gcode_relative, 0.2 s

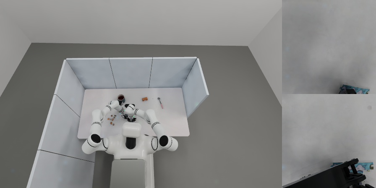R 314 19 12, 0 -1 -100, -1 -100 1, 13. L 344 33 12, -12 -45 -89, 36 -85 38, 0. Camera -163 -49 1430, 50 -2 -87, 0 -100 2

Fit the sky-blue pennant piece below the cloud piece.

T1 G91 G1 X-0.4 Y-0.2 Z-0.6 A0.0 B0.0 C0.0 S12.8
